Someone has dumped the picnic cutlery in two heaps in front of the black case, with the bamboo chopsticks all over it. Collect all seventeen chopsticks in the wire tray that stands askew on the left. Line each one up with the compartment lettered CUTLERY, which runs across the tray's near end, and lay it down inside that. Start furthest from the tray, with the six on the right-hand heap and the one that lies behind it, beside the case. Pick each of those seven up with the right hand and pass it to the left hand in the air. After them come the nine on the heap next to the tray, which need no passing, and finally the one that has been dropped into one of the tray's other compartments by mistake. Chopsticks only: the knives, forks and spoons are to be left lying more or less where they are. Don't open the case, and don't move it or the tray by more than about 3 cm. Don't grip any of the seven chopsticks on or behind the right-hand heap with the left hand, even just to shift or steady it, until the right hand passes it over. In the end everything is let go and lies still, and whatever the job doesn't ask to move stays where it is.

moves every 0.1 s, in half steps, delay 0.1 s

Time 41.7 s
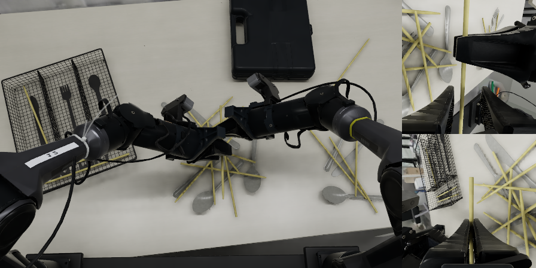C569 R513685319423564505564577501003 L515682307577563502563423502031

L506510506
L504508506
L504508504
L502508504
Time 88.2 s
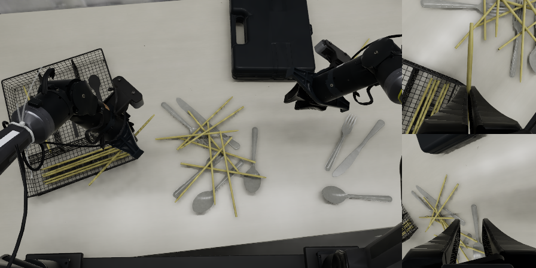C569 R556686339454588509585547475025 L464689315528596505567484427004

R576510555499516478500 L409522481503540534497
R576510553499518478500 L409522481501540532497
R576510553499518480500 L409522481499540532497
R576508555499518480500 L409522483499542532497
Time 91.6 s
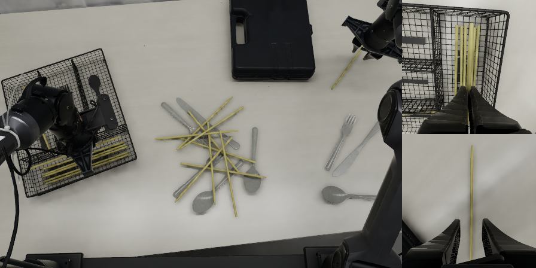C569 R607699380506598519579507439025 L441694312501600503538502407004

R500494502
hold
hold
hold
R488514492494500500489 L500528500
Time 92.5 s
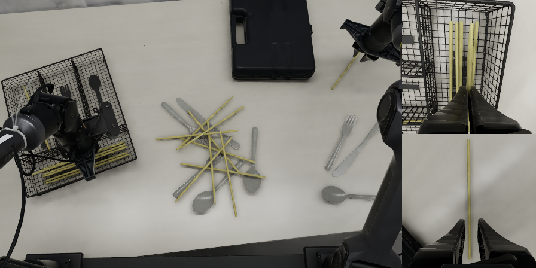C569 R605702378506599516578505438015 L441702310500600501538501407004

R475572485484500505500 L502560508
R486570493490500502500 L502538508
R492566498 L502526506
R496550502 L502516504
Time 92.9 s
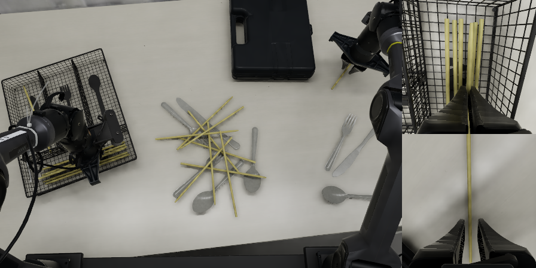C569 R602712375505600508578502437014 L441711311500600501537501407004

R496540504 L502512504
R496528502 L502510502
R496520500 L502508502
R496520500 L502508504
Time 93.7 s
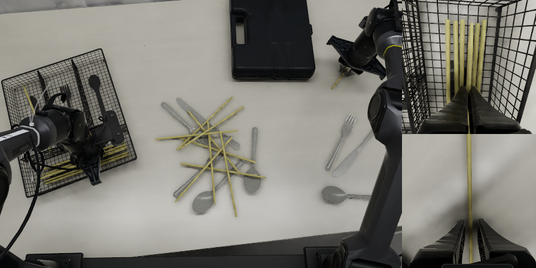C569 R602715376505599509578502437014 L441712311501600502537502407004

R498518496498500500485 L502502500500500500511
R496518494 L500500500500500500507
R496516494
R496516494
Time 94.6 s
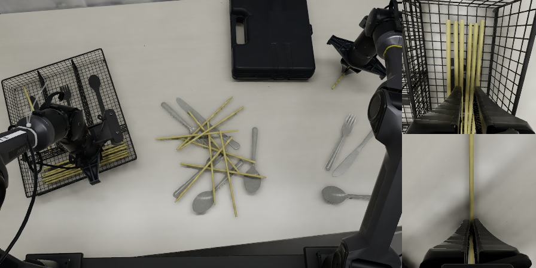C569 R602715376505599510578502437003 L441709311501600502537502407014

R494428492508498500497 L500386504
R494406494514498497497 L500404504
R496396502518500497497 L500442502
R496406504518500497497 L498478500
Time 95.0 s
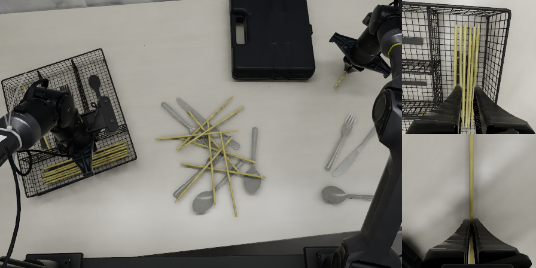C569 R602708375506599512578503437003 L441696311501600502537502407014

R496436504512500498497 L498486500
R496448502508498498497 L498486504
R496452502508500500497 L500486504
R498450500508500500497 L500490504
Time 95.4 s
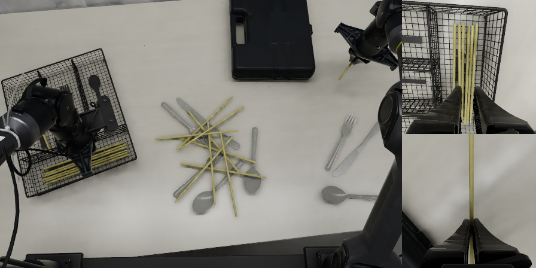C569 R602700375507598518578506438003 L441694311501600502537501407014

R500450498508500498497 L500492504
R498454500508500498497 L498496502
R498458500506500500497
R498460500506498500497
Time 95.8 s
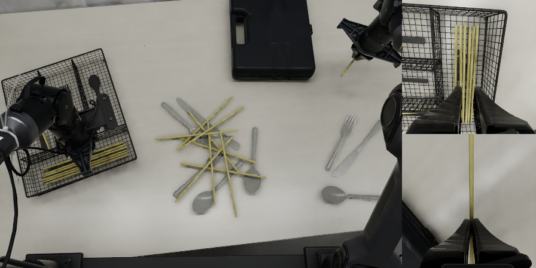C569 R602696375507598521578507438003 L441693311501600502537502407014

R498460500506498500497
R498460500506500500497
R498466498
R496472498
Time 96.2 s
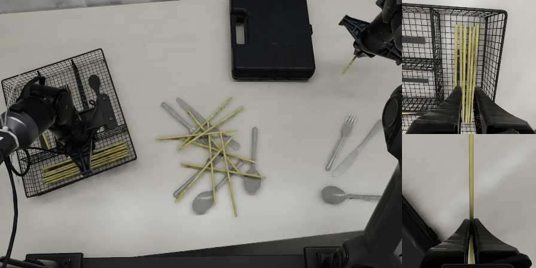C569 R602693376508597523578508438003 L441693311501600502537502407014

R496478498
R498478498
R498478498
R498478498
R498482498
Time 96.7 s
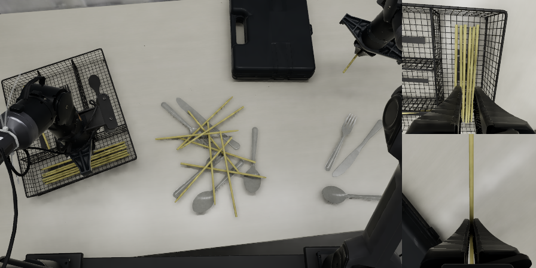C569 R602692376508597523578509438003 L441693311501600502537502407014

R498488498
R498494498
R498496500
hold
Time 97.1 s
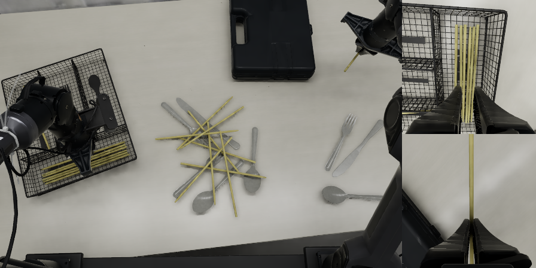C569 R602690376508597524578509438003 L441693311501600502537502407014

hold
hold
hold
R475498483500494506497 L518490501500490492517
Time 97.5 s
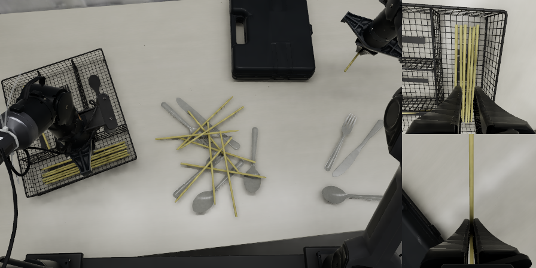C569 R602690375508597524578509438003 L441693311501600502537502407014

R453498464498488512497 L534480503499482486517
R434498452499482516497 L548472504499474480510
R426498453499480518497 L556470504497470476500
R426498453501480518497 L560470502495470474500
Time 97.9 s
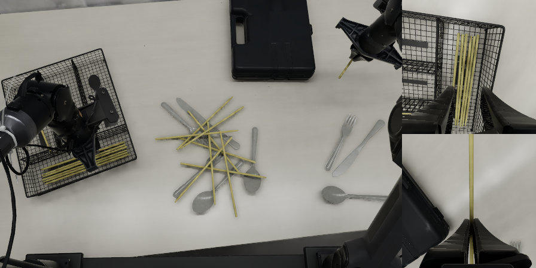C569 R595689369500598522580513442003 L445690312507600503546500411031

R428498451501480518497 L562472502495470474500
R428498451503480518497 L562472502493470474500
R428498451503480518497 L562474502493470474500
R428498453503482520497 L564474502493470472500
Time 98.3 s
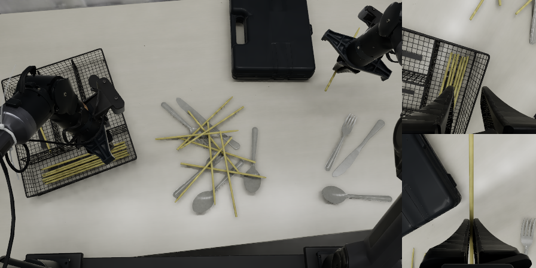C569 R583687360488597520584521450003 L453686313519598503560491421031

R428500453503482520497 L564476502491470472500
R428500451503482520497 L566476504491470474500
R428500451503482518497 L566476504491472474500
R428500451503482518497 L566480504489472474500
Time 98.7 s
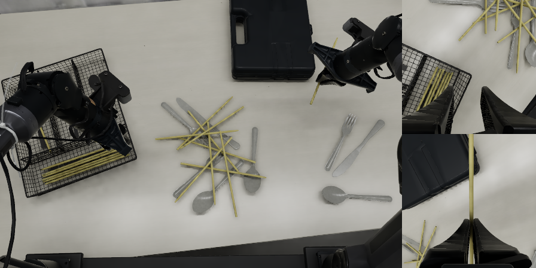C569 R571686351475595519586531459003 L462682314531595503570479432031

R428500451503482520497 L566482506487472472500
R428500449505482520497 L566484508487472472500
R430502449505482520497 L566488508485472475500
R430502449505482520497 L568492507483472475500
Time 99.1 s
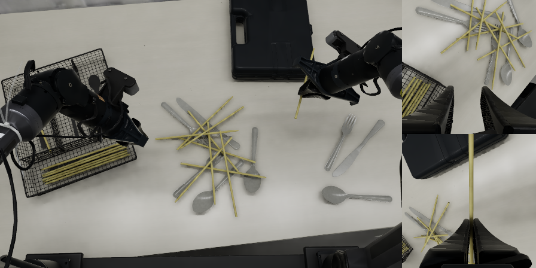C569 R560685342463591516585541468003 L472679314543590503576465445031

R430502451505484520497 L568494511485472475500
R430502451505484520497 L568494511485472475500
R430502449505484520497 L569496513483472475500
R430502449507484520497 L567498514483474475500
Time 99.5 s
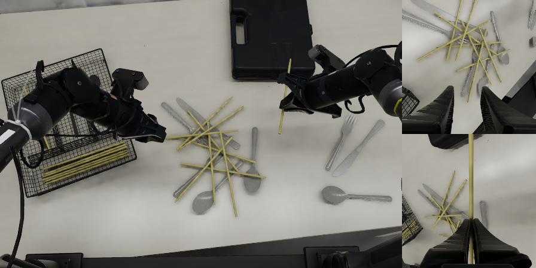C569 R548684333451586514583551476003 L482677314554584502577451460031

R430502449507486520497 L567498514481474475500
R430504449507486520497 L567498514481474475500
R430504449507486520497 L566500512481474475500
R430504449507486520497 L567500514479476475500
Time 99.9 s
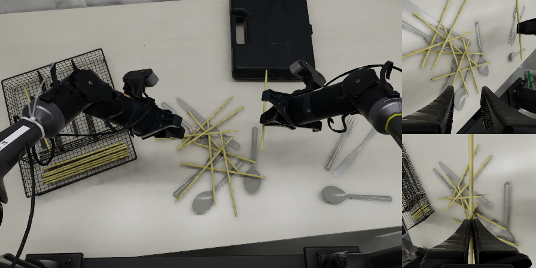C569 R536684324440579511578561485003 L492676315564576501574438476031

R430502449507486520497 L566502512479476475500
R432502449507486520497 L564502512477476477500
R434502450507488520497 L562502512479478477500
R457504466505492514497 L544502510485484485500
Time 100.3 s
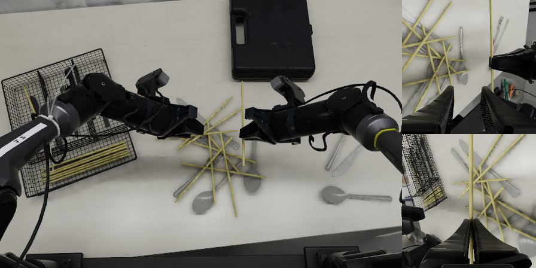C569 R525684316431572508572570494003 L501676316574568502568427493031

R463504471504494512497 L542516508492490490500
R467504473504494510497 L540526508496494496500
R467506473504494510497 L540532508
R471506475504496508497 L534528507
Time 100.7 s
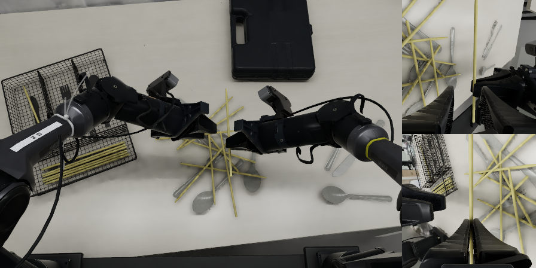C569 R518683311425566507566575499003 L508678317577564502564423501031

R483506485 L528524507
R494506492 L524520507
R500508498 L522520507
R502508498 L520518507
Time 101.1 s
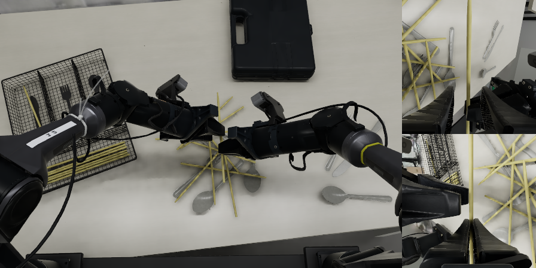C569 R514683308423564506564577501003 L512681317577564502564423502031

R502508498 L520518505
R502508498 L520518505
R502508498 L516516505
R502506500 L510512506
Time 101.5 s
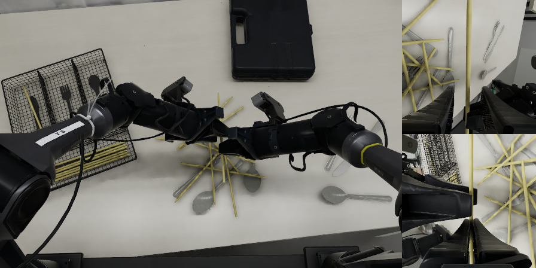C569 R515684308423564507564577501003 L514683317577564502564423502031

L506508506
L506506506
L506506506
L504508504
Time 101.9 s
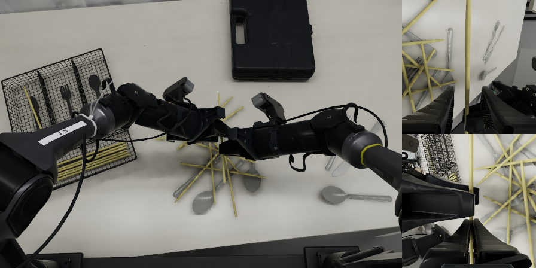C569 R515684308424564507564577501003 L515684317577564502564423502031

L504506502
L502504502
hold
hold
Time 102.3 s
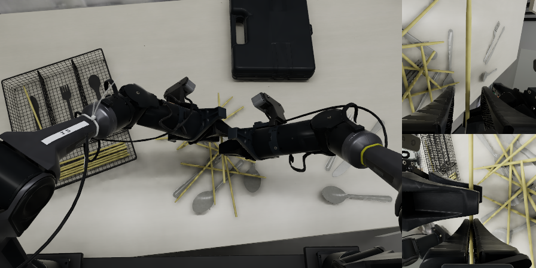C569 R515684308424564507564577501003 L516684318577564503564423501031

hold
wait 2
L498500500498498500484
L496498500496496500484
L496500500496496500476
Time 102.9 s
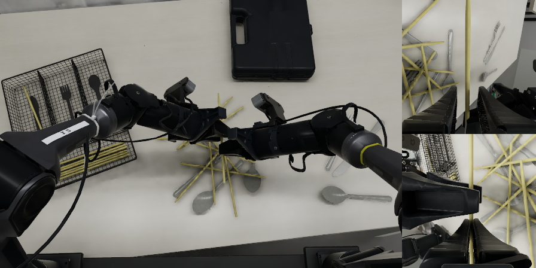C569 R515684308424564507564576501003 L516685318577564503564423501021

L496498500496498500483
hold
hold
hold
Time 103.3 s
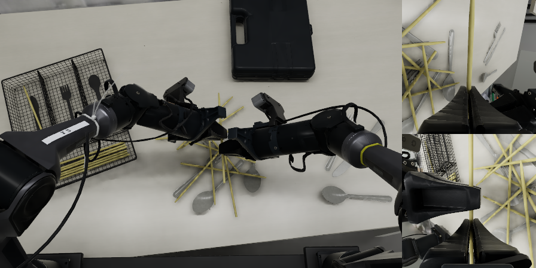C569 R515684308424564507564576501003 L516685318577564503564423503004

hold
R502498498498500500523
R502496498498500500523
R524484497500500496515 L474488495504504504497
R546470494502502492500 L450478494510508510497
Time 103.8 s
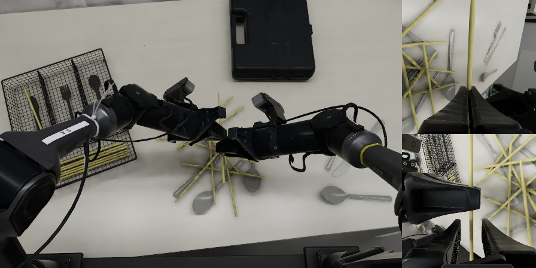C569 R515684308424564507564576500025 L515685318576564502564424503004

R568466493504502490500 L428484493519516517497
R576470493506502488500 L415496487521520523497
R580482493504502488500 L411510483523524527497
R582494493504502488500 L411518481523526529497
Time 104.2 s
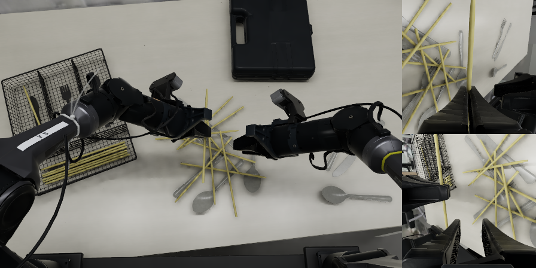C569 R525680309427568511568573500025 L505682317571570503570430490004

R582500493504502488534 L411520483525528529497
R582504491503500486534 L411522483523530529497
R582504491503500486520 L411522483523532529497
R582504491503500486500 L411522481521532529497
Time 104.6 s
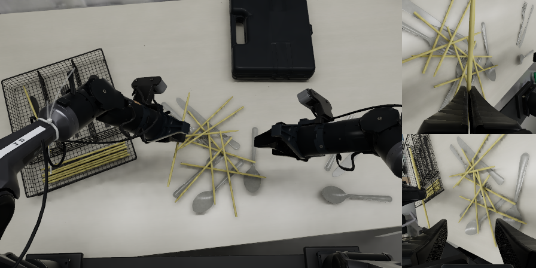C569 R539680309432572514573568498057 L491684315560580503577444470004

R584502491505500486500 L411520481519532529497
R582502493505500486500 L413520481519534529497
R582502493505500486500 L413520481517534529497
R582500495505500486500 L413520481517536529497
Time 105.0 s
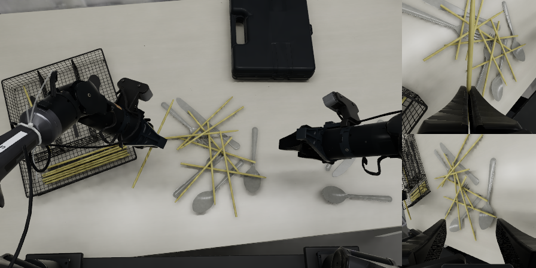C569 R552681308438576516577564497059 L478686313547588503578461450004

R584498497505500486500 L411520481515536529497
R584498497505500486500 L411520481513536530497
R584500497505500486500 L411520481511536530497
R584504497503500486500 L413520481509536530497
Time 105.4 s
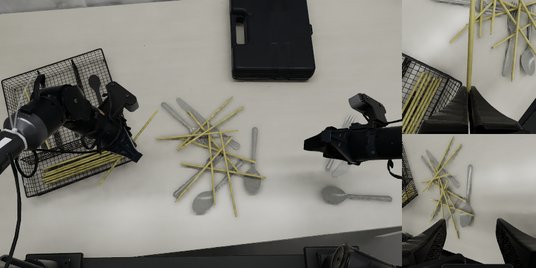C569 R565681308444580520581558497059 L464689311533594504571478433004

R584504497503500486500 L413520481507538530497
R582504497503502486500 L413520481507538528497
R556502496502500490500 L439514484505526520497
R530500495500498494500 L445514486503524518497
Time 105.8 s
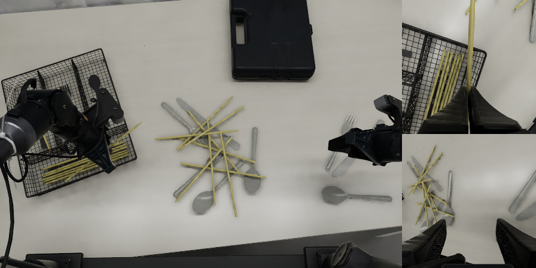C569 R578682309450583524585552496059 L451691309518598503559492419004

R512500496 L450512488501522516497
R506498496 L445512486501524518497
R504498496 L462510487500516512497
R504498496 L467510487500514510497
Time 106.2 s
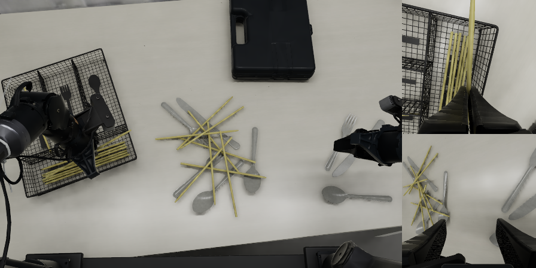C569 R580682309451584524586551497059 L443693309510599503549498413004

R504498496 L472510489500512508497
L472508489500512508497
L474508491500512508497
L476506493500510508497
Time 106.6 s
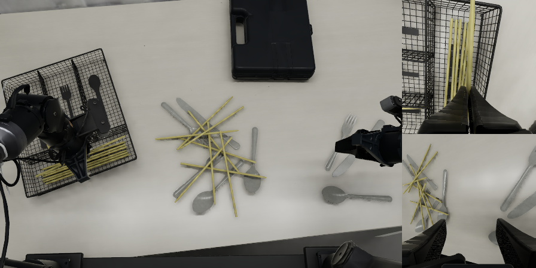C569 R580682308451584523586551497059 L439694308505600502543500410004

L478508493500510508497
L478508493500510506497
L480508493500508506497
L486506495500506504497
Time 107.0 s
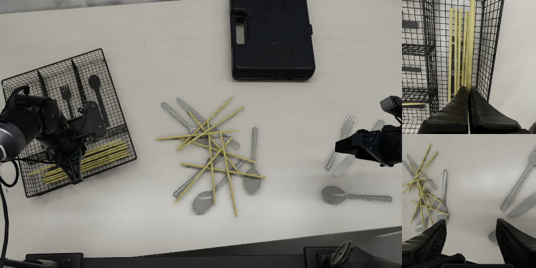C569 R580682308451584523586551497059 L436694307502600502539501408004

L492504494
L494504494
L496504494
L496504496
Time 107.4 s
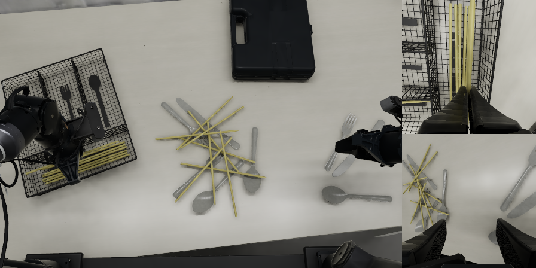C569 R580682308451584523586551497059 L435694307500600502537502407004

L496504496
L498502496
hold
hold
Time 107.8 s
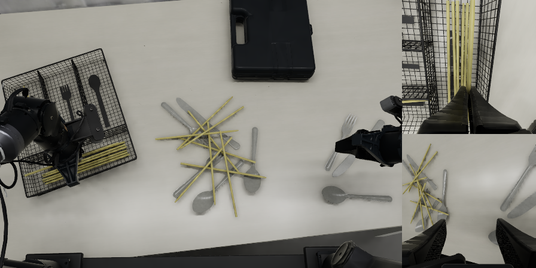C569 R580682308451584523586551497059 L435695306500600501537501407004

hold
hold
L498528502
L496556502
L496578502
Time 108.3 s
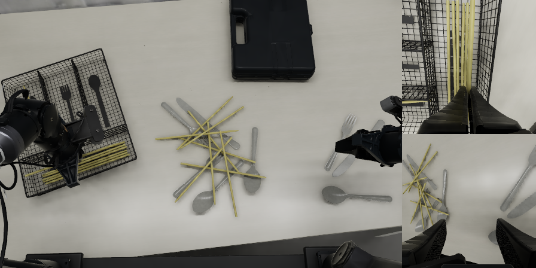C569 R580682308451584523586551497059 L435696306500600502537502407004

L496588500
L498574500
L498558500
L500538502
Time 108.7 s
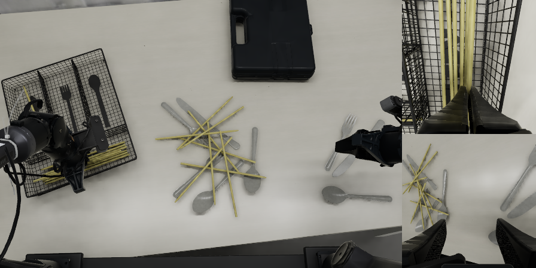C569 R580682308451584523586551497059 L434708306500600502537502407004

L500524500
L500514498498500500514
L500510496498500500511
L500510496498500500507
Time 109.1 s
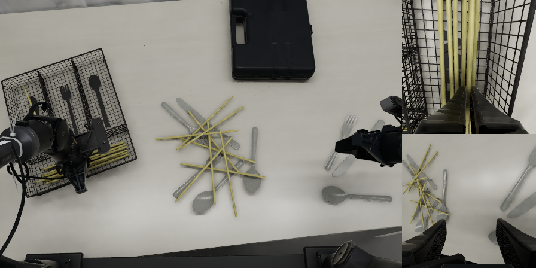C569 R580682308451584523586551497059 L434711307500600503536503407010

L500508496
L500508496
L500506496
L500474496
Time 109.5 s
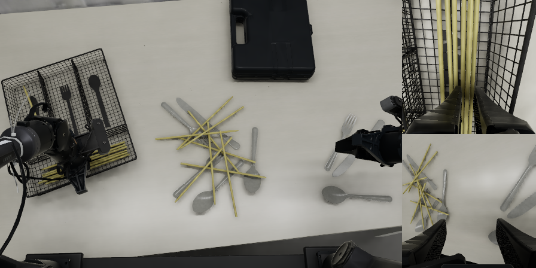C569 R580682308451584523586551497059 L434712306500600503536503407014

L500442498
L506410502500498498500
L514392507502496498500
L533404513502494496500
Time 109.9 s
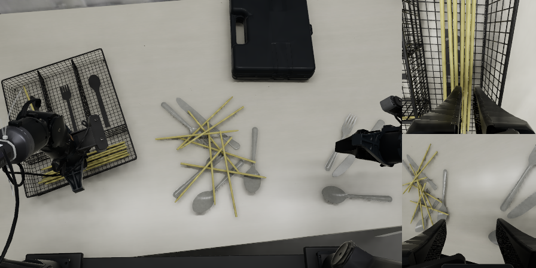C569 R580682308451584523586551497059 L434704306500600503536502407014

L551422516502490496500
L569448521504490494512
L581464523504488494512
L585476527504488494506
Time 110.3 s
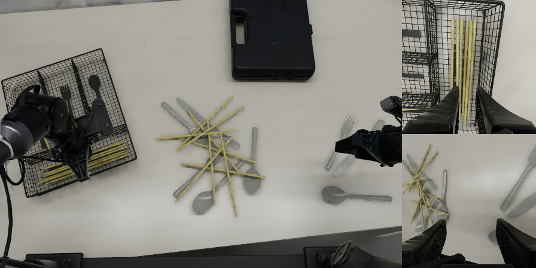C569 R580682308451584523586551497059 L441693309501600505539504408022

L587486527504488494500
L587490525502488492500
L587492525502488492500
L589492529504486492500
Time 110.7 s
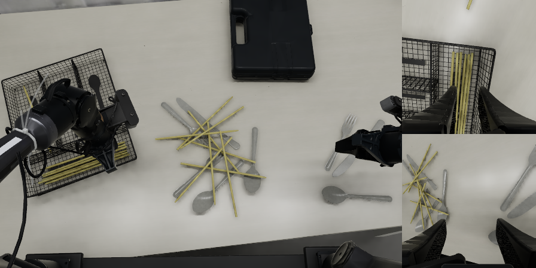C569 R580682308451584523586551497059 L454692314504600507543505410025

L589492529504486492500
L589490529504488492500
L589490527502488492500
L589490527502488492500
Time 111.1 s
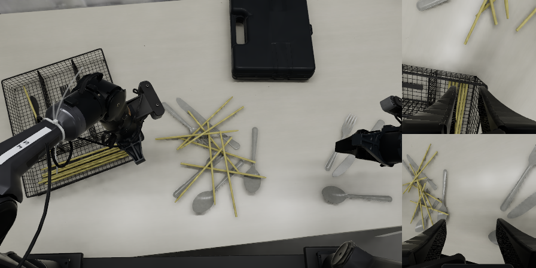C569 R580682308451584523586551497059 L467692318506599509548505412025

L589490525502488492500
L589490523502488494500
L589490523502488494500
L589490523502488494500
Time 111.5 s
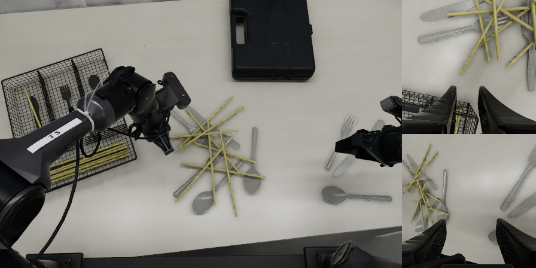C569 R580682308451584523586551497059 L481692323509599511552505415025

L587490523502490494500
L585488523502490494500
L585488523502490494500
L583488523504490494500
